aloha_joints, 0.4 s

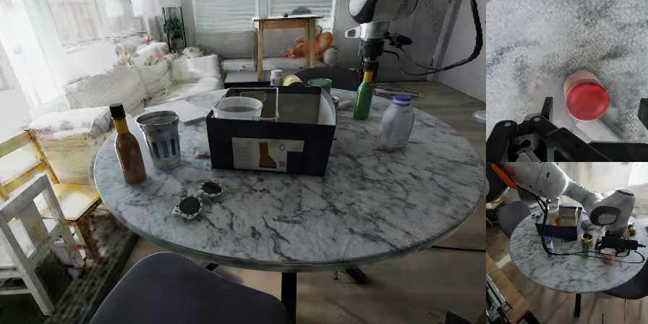R joints -29 51 -10 -73 11 123 -73, 592 -443 59, -2 2 -100, -51 86 2, 86. Camera 291 577 340, 57 -65 -50, -77 -64 -4
[-0.512, 0.899, -0.182, -1.281, 0.184, 2.152, -1.278, 0.97]

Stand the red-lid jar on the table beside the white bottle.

[-0.521, 0.948, -0.171, -1.264, 0.189, 2.211, -1.281, 0.83]
